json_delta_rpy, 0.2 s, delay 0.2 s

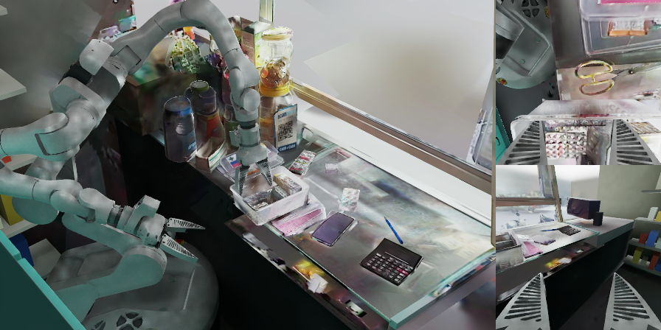R 337 -262 99, 93 1 -37, 1 -100 1, 119. L 474 72 62, 11 -13 -99, 76 65 0, 118. Camera 609 -1489 1236, -8 82 -56, 99 10 0

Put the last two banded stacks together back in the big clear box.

{"left": {"position": {"x": 0.0, "y": 0.1, "z": 12.1}, "grip": 0.99}}
